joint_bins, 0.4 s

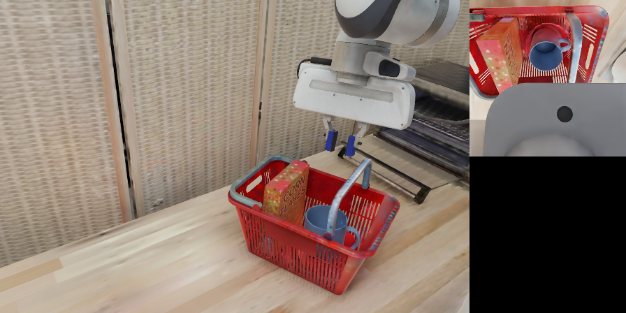R joints 11 -28 -15 -160 8 124 108, 319 18 248, -15 24 -96, -93 -36 5, 25. Camera -89 518 570, 72 -49 -49, -55 -84 2

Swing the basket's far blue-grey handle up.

135 157 148 148 120 153 152 83
